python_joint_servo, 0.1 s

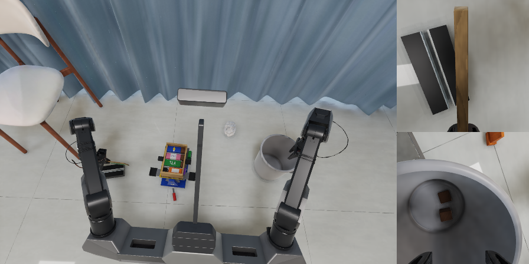R joints -32 126 -95 41 28 83, 336 -491 286, -9 26 -96, -90 39 19, 46. L joints 33 139 -57 -32 -34 -61, 280 509 156, 23 -18 -96, 97 -6 25, 6. Camera -122 -13 1284, 49 1 -87, 6 -100 2
right.servo_j([-0.551, 2.197, -1.653, 0.721, 0.491, 1.449])
right.gripper.move(0.046)
left.servo_j([0.583, 2.429, -0.991, -0.555, -0.589, -1.066])
left.gripper.move(0.006)

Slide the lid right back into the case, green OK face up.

right.gripper.move(0.045)
left.servo_j([0.545, 2.387, -0.919, -0.660, -0.581, -0.966])
left.gripper.move(0.000)
